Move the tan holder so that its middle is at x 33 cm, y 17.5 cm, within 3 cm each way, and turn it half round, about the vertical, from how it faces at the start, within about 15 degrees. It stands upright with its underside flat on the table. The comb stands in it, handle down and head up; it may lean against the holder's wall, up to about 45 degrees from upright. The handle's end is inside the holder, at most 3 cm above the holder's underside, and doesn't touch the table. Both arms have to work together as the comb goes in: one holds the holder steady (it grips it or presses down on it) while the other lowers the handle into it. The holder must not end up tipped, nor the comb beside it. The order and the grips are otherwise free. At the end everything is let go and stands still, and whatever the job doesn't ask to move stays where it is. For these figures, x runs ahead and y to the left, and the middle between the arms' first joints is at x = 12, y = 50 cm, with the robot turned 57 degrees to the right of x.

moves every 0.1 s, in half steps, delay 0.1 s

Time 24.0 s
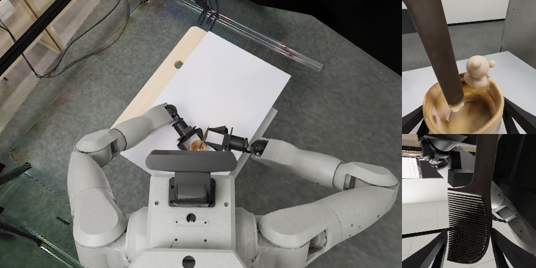C570 R505808359404502526474507404053e636752292 L498847352560524424422500438081e406774326

R492530496 L498502497
R494520495e491520492 L500504497
R497514500e494518492 L499504498
R499518498 L499502496
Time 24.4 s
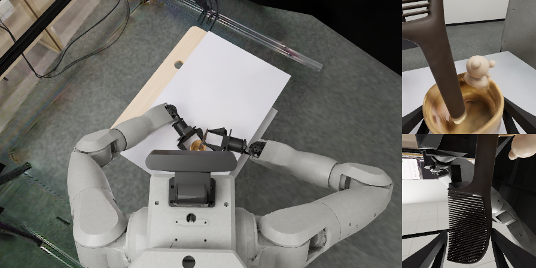C570 R504813359404502527474507404053e634755292 L498847352560524424422500438081e406774326

R498520497 L498502497
R495514496 L498504497
R495514496 L499504498
R496512498 L500502497
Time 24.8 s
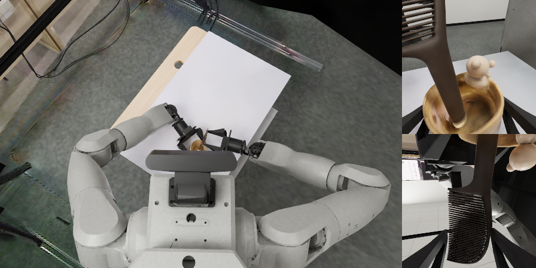C570 R504816358404502526474507404053e633757292 L498847352560524424422500438081e406774326

R497506500 L498502497
L498504497
L499504498
L499502496
L498502497
L499504498
L499504498
hold
L498502497
L498502497
L498504497
L500504497
L500502497
L498502497
R500500500500500500519 L498502497
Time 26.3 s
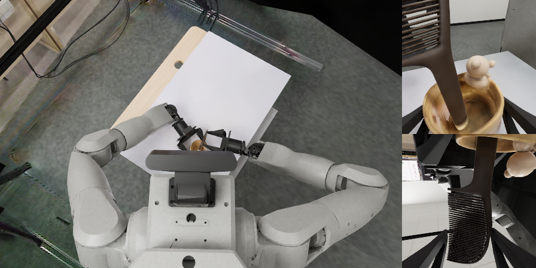C570 R504817358404502526474506404053e632757292 L498847352560524424422500438081e406774326

R500500500500500500519 L499504498
R500500500500500500514 L499504498
L499502496
L498502497
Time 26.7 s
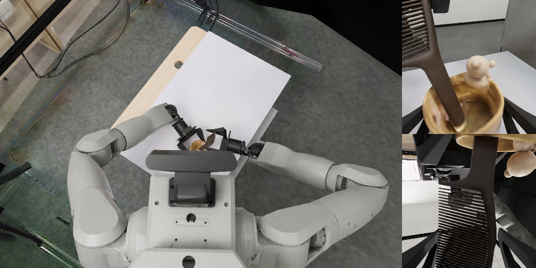C570 R504817358404502526474506404071e632757292 L498847352560524424422500438081e406774326

hold
L499504498
R514500495500500500510 L500504497
R527502492500500500510 L499502496
